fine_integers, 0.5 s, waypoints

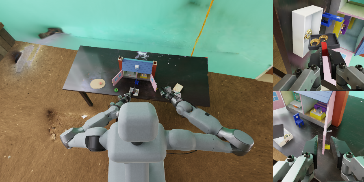R 455 -201 191, 78 38 -50, 44 -90 0, 23. L 480 31 65, 77 -51 -38, 49 10 86, 8. Camera -142 7 1274, 47 -1 -88, 0 -100 1
45541,-20072,19086,-24789,-5680,-14234,2347,47965,3084,6514,15482,12375,4023,775

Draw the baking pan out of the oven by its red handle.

45542,-20061,19096,-24787,-5685,-14231,2356,48276,3927,6273,12874,14135,2597,0
